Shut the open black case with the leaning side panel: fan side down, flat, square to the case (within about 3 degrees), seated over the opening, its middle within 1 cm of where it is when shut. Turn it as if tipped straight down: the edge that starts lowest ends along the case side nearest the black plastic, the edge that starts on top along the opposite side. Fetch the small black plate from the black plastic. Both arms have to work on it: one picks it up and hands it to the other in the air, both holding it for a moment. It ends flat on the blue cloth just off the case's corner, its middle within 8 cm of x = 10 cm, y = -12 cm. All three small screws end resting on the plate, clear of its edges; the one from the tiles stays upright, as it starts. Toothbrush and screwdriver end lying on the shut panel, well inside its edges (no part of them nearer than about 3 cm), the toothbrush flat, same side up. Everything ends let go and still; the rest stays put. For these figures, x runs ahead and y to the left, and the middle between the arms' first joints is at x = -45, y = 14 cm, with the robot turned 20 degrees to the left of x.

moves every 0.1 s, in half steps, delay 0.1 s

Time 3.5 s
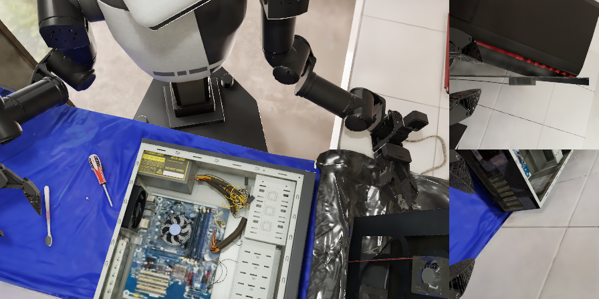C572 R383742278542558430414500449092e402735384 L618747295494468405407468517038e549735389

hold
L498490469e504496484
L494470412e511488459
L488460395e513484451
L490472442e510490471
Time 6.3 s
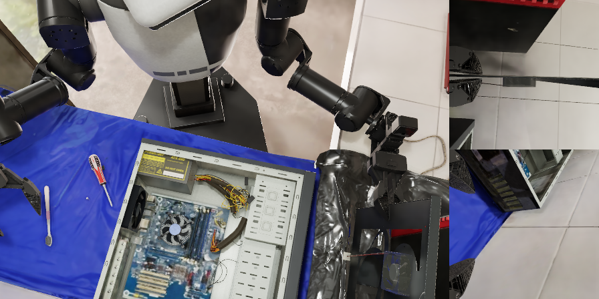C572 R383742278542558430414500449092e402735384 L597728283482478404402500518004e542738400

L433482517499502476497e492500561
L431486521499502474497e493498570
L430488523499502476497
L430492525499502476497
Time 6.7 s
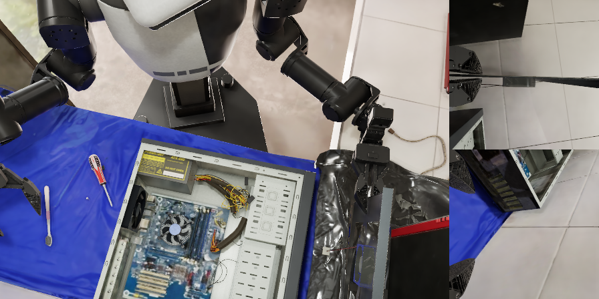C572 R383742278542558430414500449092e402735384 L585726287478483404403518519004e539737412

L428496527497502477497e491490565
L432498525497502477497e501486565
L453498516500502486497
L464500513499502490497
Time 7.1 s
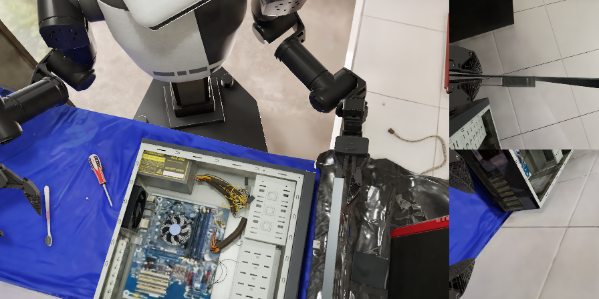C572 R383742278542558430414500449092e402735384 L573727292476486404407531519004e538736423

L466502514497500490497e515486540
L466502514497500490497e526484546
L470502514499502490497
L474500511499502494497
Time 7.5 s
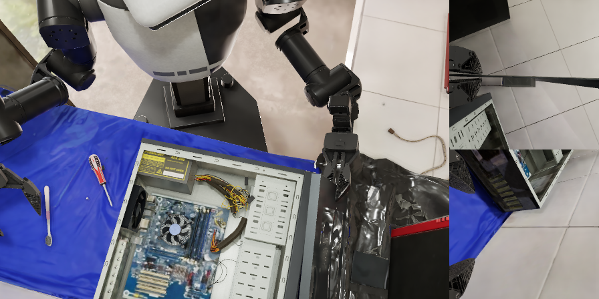C572 R383742278542558430414500449092e402735384 L567728294475488404410539519004e541733430

L481500508497500496497e529486528
L485498506e540482532
L485500508499502496497
L485498506
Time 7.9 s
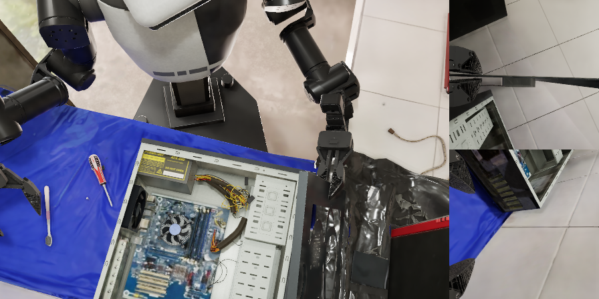C572 R383742278542558430414500449092e402735384 L565729295475488404411541518004e545731434

L487496504498502498497e534484521
L489496505499500496497e545480524
L487498506
L492496503
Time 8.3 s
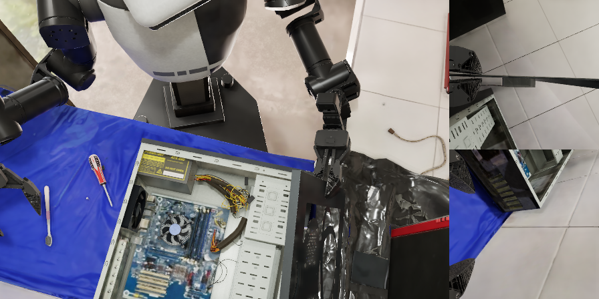C572 R383742278542558430414500449092e402735384 L563729296474489404412544518005e550728437

L496494501e512494504
L496494501e512494504
L498494502
L498494502
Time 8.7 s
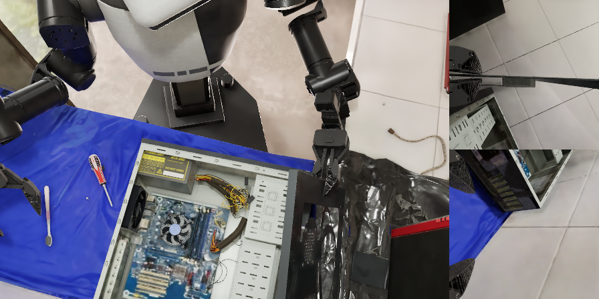C572 R383742278542558430414500449092e402735384 L562729296474489404412544518005e551728438

L498494500
L498494500
L498494500
L498496500
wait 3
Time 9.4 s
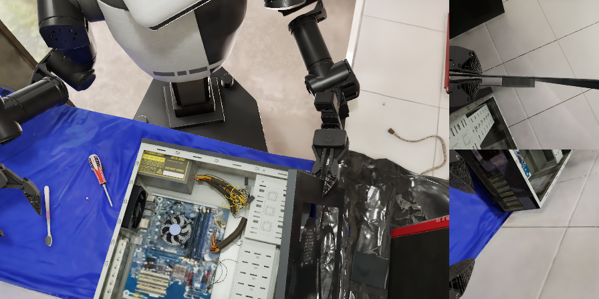C572 R383742278542558430414500449092e402735384 L562729296474488404412544518005e551728438

hold
hold
R507498495e501500496
R524494483496494499500e504500486
R549486462492486497500e508502473
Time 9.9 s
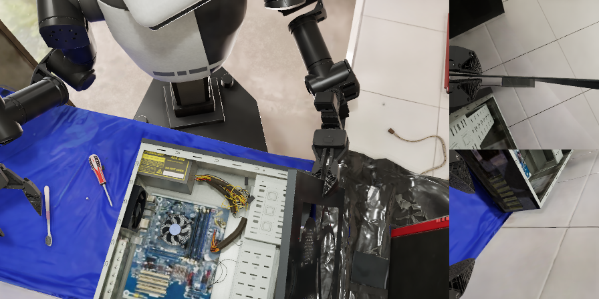C572 R385741277543558430415499447092e403735382 L562729296474488404412544518005e551728438

R576480444491480495500e510500457
R602468429486472496500e514500443
R625456422482466496500e517496432
R648442419480462497500e520492422
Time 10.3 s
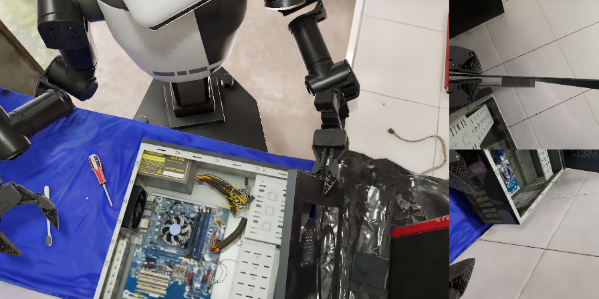C572 R404736264557550435426497432092e406735372 L562729296474488404412544518005e551728438

R668428420478458499500e524486414
R686414424474452501500e527478407
R696402437471450504500e529470401
R706394453471448508500e532460399
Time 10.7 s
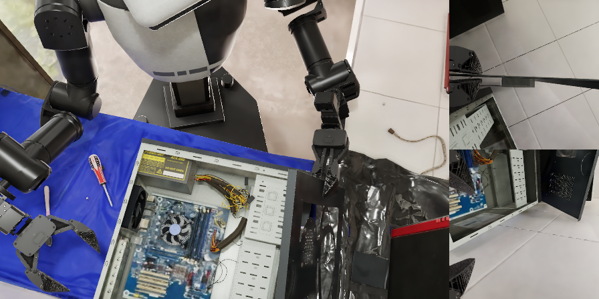C572 R436722250574541447448485416092e410732357 L562729296474488404412544518005e551728438

R712388472468446512500e532452399
R711388494466446516500e533442404
R704396513463446519500e533434407
R696408530463448523500e532426411
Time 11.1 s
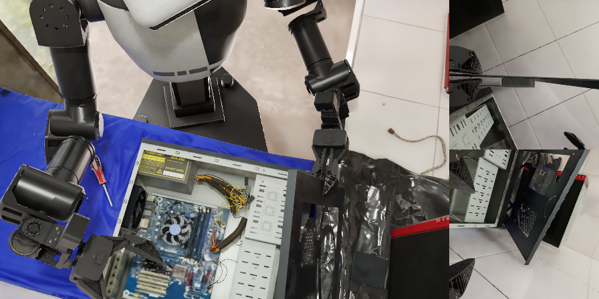C572 R485698247588540472491457410092e417719335 L562729296474488404412544518005e551728438

R680422544462452527500e531418419
R663438552462454531500e530412425
R640458553461456535500e529408433
R616476550461462537500e526406443
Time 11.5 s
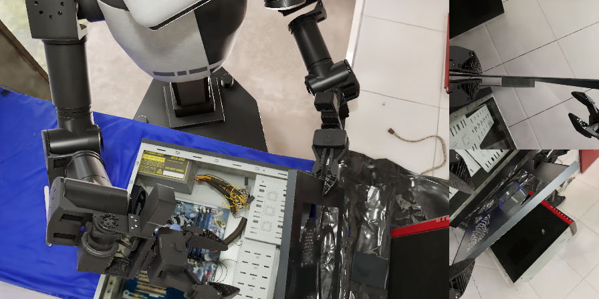C572 R515686255585551488526439425092e423705322 L562729296474488404412544518005e551728438

R593492543463466537500e522406453
R570506532465470538500e519406460
R548514517467478538500e516408468
R530518504469482538500e513412476
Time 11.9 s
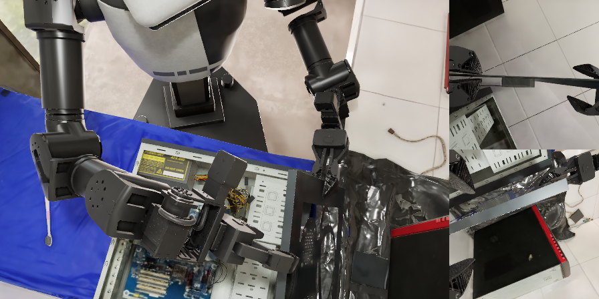C572 R534685264572569491558434452092e428687312 L562729296474488404412544518005e551728438

R513516492469484536500e513416481
R499514480471490533500e508424487
R488512472476494529500e505432493
R480510469478494525500e505440495
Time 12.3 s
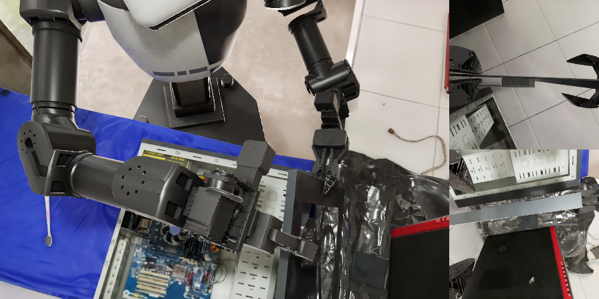C572 R536689262554582482577443472092e430671309 L562729296474488404412544518005e551728438

R478504469481496522500e504448499
R480500471485500518500e504458501
R485498478490500513500e504468501
R492498487495500507500e502482500
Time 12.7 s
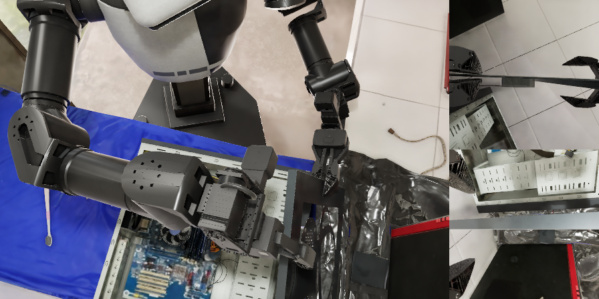C572 R532690256541587473586453481092e430661308 L562729296474488404412544518005e551728438

R497498494e502492500
hold
hold
hold
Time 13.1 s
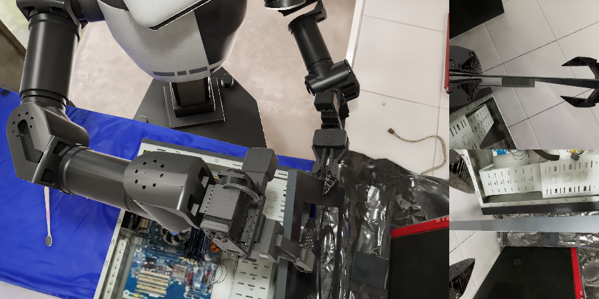C572 R531690256540587472587454481092e432660308 L562729296474488404412544518005e551728438

hold
R509516495e506506501
R522546487e520514503
R522556485e522518503
R509536493e512514502
R500510498
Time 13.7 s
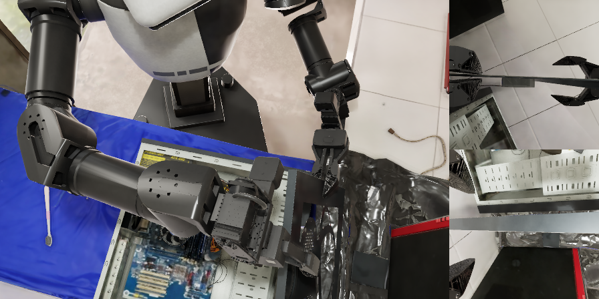C572 R535697253540587472587454481092e434662309 L562729296474488404412544518005e551728438

hold
hold
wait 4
R500502500500500500460
R500500498500500500460
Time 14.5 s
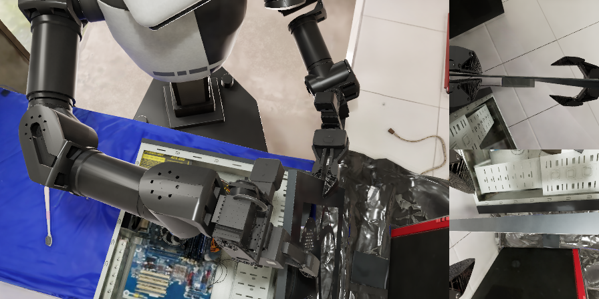C572 R535698253540587472587454481090e434662309 L562729296474488404412544518005e551728438

R500500498500500500460
R500500500500500500460
R502500500500500500460
R502500500500500500460
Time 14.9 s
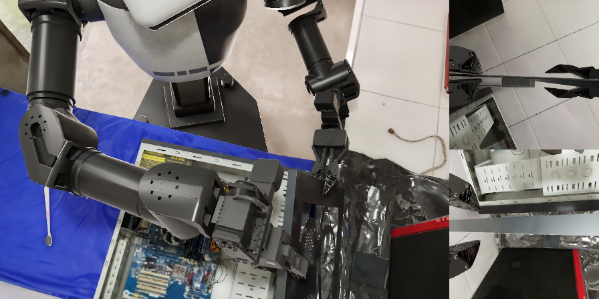C572 R535698253540587472587454481038e434662309 L562729296474488404412544518005e551728438

R500500500500500500469
R500500500498500500483
R500500500498500500483
R500500500500500500483
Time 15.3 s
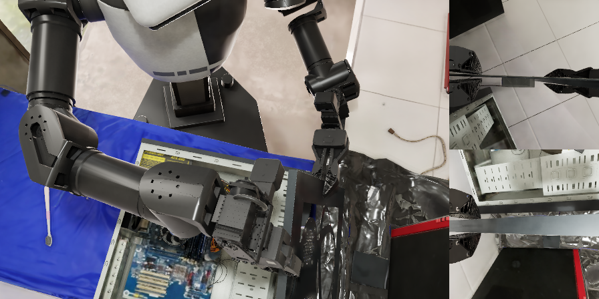C572 R535698253540587472587454481018e434662309 L562729296474488404412544518005e551728438

hold
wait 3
R499488506 L501490504
R497478510498502498490 L501480508498502498497
R496470514496500497490 L501474508496502497497e529484512
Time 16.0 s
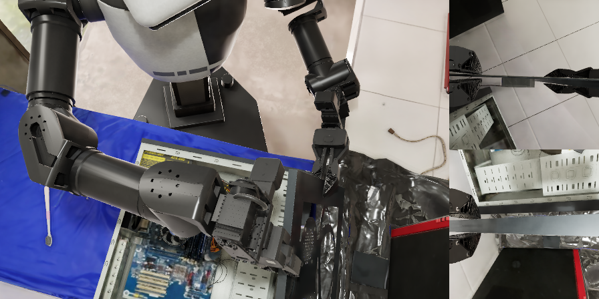C572 R534697254540587471586454480018e433662309 L562727297473488404412544519005e552727439

R498468514494500497490 L503474508494502497497e535482513
R498468514 L501476508
R498468514496500497490e484476498 L501476508496502497497
R498466514494500497490e482472500 L503474508
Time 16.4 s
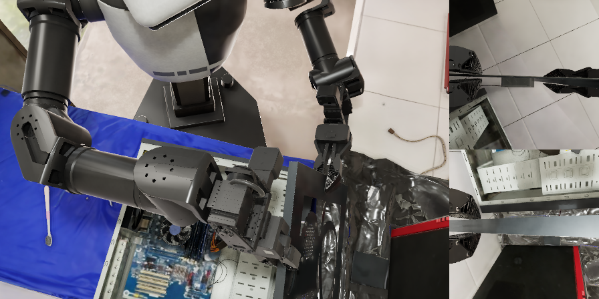C572 R534692256541586469586452480018e431661308 L562723299472486405413546519005e556725441

R498468514494500499490 L503476508496500497497
R496472514496500499490 L499478506
R492472513496500497490 L497476506496502497497e517488510
R494468515496500497490 L499474508e519488509
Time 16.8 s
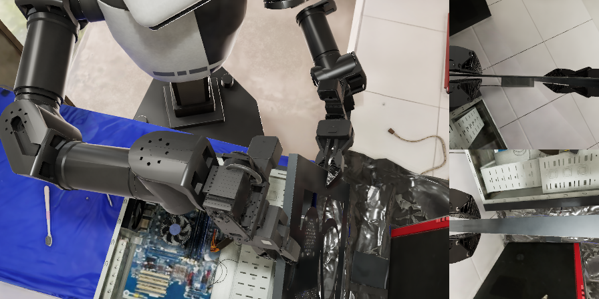C572 R533687259542585467585451481018e428658308 L562718300471484406414547519005e557723442

R494468515496500497490 L499474508496502497497
R494468515496500497490 L499476508
R494468515496500497490e482476502 L497476508496500497497
R494468515494500497490e482474502 L497476508
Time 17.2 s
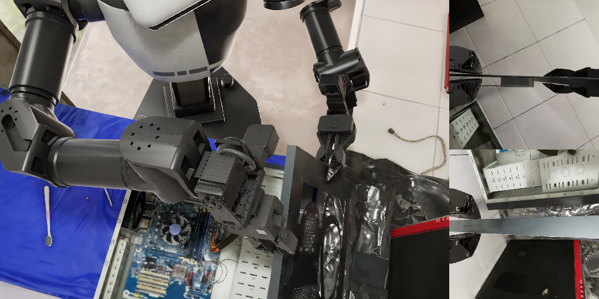C572 R531682261542583465584449481018e425656308 L561714302469482406415549519005e559722444

R494470513494500497490 L499476506496500497497
R492474513 L497478506
R488472515496500497490 L493478505496502497497
R486472516 L491478505
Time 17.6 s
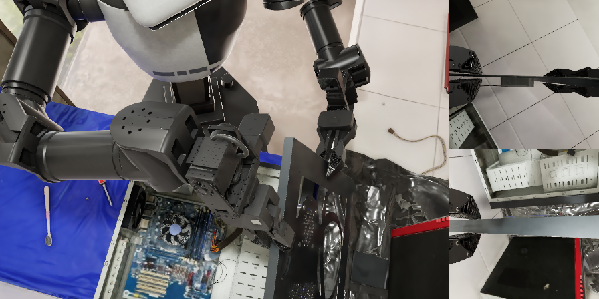C572 R529677263543582462583447481018e422653308 L560709303468481407415550518005e559721445

R486472516496500497490 L491478507496500497497
R486472514496502497490 L491478507
R488472515 L493476507496500497497
R488472515496500497490e481480504 L493476505
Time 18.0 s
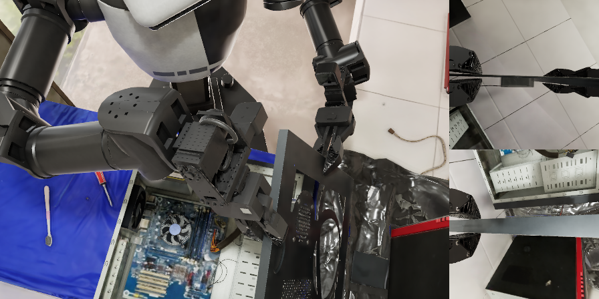C572 R525672266544580460582446481018e418651309 L557705304467479408417552518005e558720446

R488474515e479480505 L493480505496502497497
R484476514494500499490 L489482505
R480480513 L485484504
R478480513496500497490 L483484506498500498497
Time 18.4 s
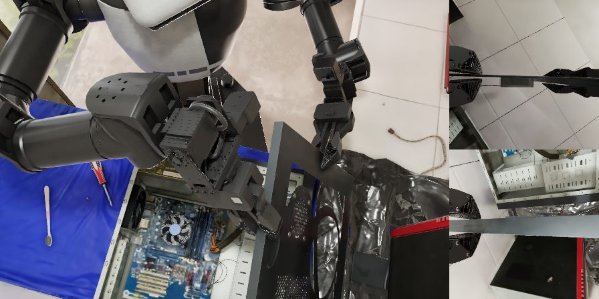C572 R522668268544579458581445481018e415649309 L555701305466478409417553518005e558719447

R480480513 L483484506
R480480513496500497490 L483486506498500498497
R478480513 L483486504496500497497
R480478515496500497490 L483484504
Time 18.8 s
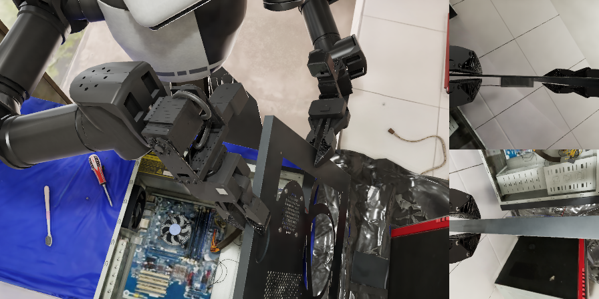C572 R517665270545578456580443482018e409649310 L550698307464477409418555518005e557718449

R480480513 L485486504498500498497e505492507
R480484513 L483490504e507490509
R476488513498500498490e468488510 L479494505498500498497
R474490513e464488511 L477494505
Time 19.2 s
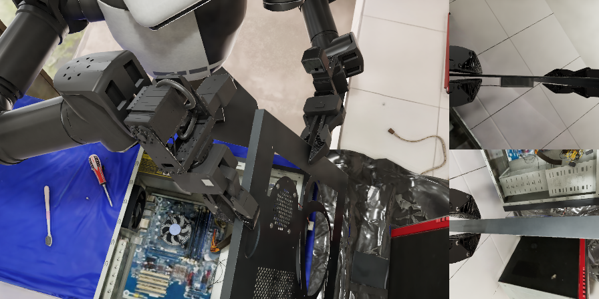C572 R513662271546577455579442482018e405648311 L547695308464476410419556518005e557718450

R474488511496498497490 L477494505
R474488511 L477494503498500498497
R474488511496500497490 L477494503
R474490511 L477494503
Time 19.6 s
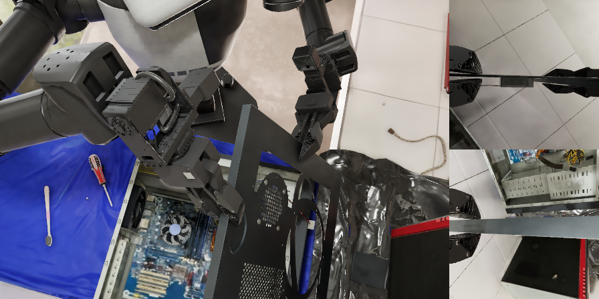C572 R507661273547575454578441482018e399647313 L542694309463475410420558517005e556717451

R476492511 L479496503500500498497e505492507
R476494511 L479498503e507490507
R474498511498500498490 L477502505
R472498510 L475504505500500498497
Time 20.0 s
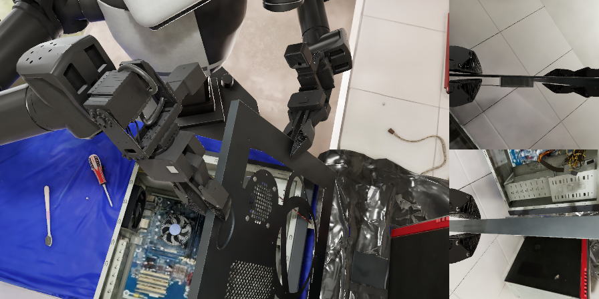C572 R502660274547575453578440482018e394648314 L537692310462475411421559517005e556716452

R474498511 L475502503
R474496511498498498490 L475502503
R474498511 L477502505500500500497
R474498511498498498490 L477502505e505492505
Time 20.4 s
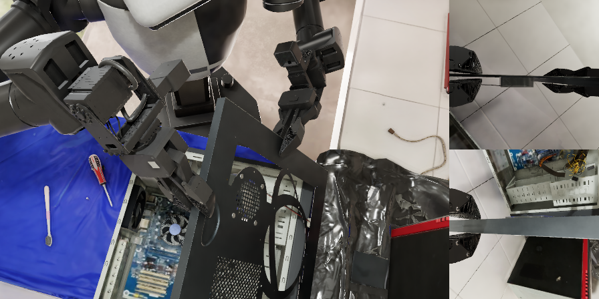C572 R495660276548574452577439482018e387649317 L531693311461475411422560518005e554716453

R476496511e469498518 L479502503498500498497e509492505
R475500509498500498490e469498518 L477504503
R475500509 L475504503
R475502509 L475506505
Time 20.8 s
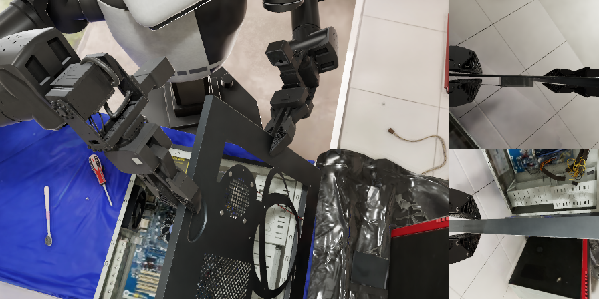C572 R490660277548573452576438482018e381650320 L526693312460475412422561517005e554715454

R475502509 L475506505
R475502509498500498490 L475506505500498498497
R473502508 L475504503e505494505
R475502509 L477506503e510494503
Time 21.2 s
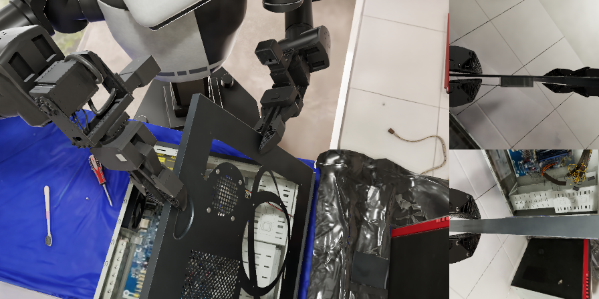C572 R485661278549572451576437482018e376651323 L521693313461475412423561517005e552715455

R477502509498498498490 L477506505
R487500506 L488504502
R489500507 L490504501500500500497
R485502506 L486506502
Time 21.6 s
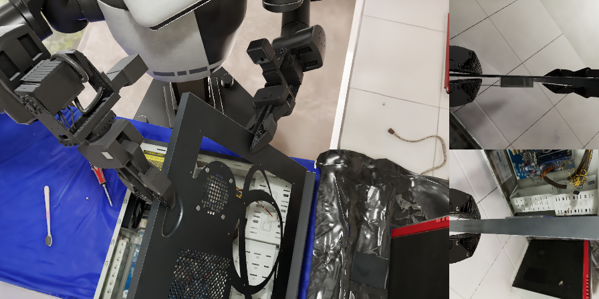C572 R480662279550572451575436483018e372653327 L517694313460475412423562517005e553714456

R483504506 L484508502
R485504506 L486506502
R487502506 L488506502500498498497e506496501
R489502507 L490504503e510496501
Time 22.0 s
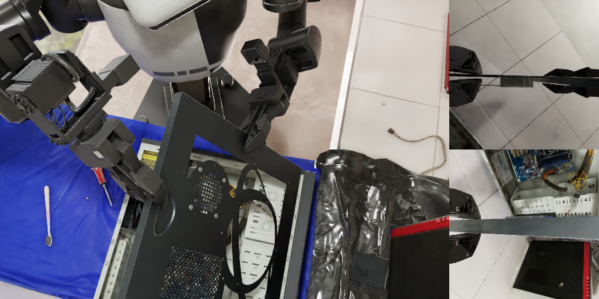C572 R477663280550572451575436483018e368654330 L514695314460475412424562517005e552714456

R489502507498500498490 L490504501
R489502505 L490504501
R491500505 L492504501
R493500505 L494504501
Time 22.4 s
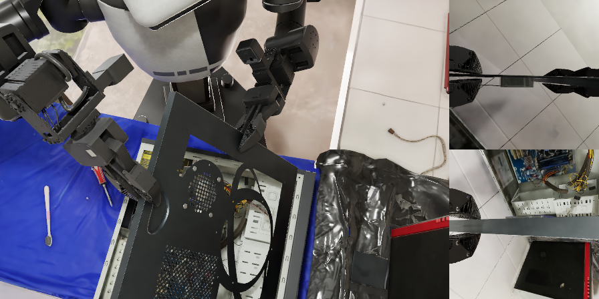C572 R474664281550571450574436483018e366654333 L511696315460475412424563517005e552714456

R493500505 L494504501
R493500505 L494504501
R493500505 L494504499
R496500503 L494504499e506498499
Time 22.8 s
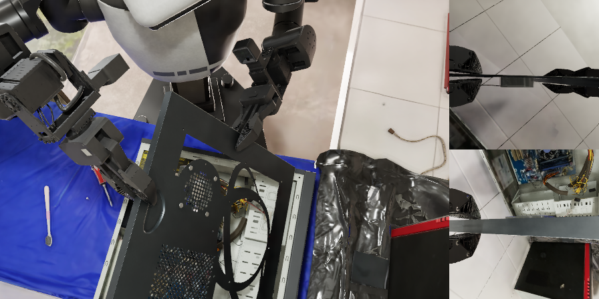C572 R472664281550571450574435483018e364655334 L510696315460475412424563517005e552714456

R496500503 L496504499e508498499
R493500505 L494502501
R493500505 L494502501500500498497
R493500505 L494504501
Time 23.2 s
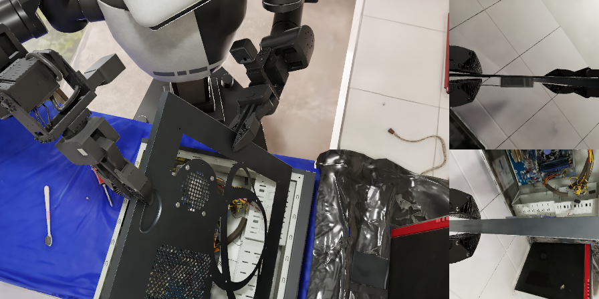C572 R471665281550571450574435483018e363655336 L508697315460475412424563517005e552714456

R494500503 L494504499
R497498504
hold
R502498502
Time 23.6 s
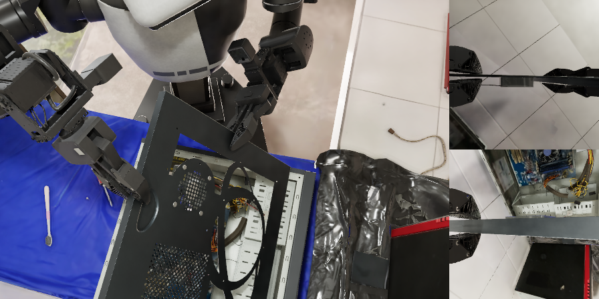C572 R470665282550571450574435483018e362655337 L507697315460475412424563517005e552714456

hold
R502498502
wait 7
R498510502499500496490 L500508500498500498497
R496518503 L500516502
R492522503500500498490 L496518501499500496497
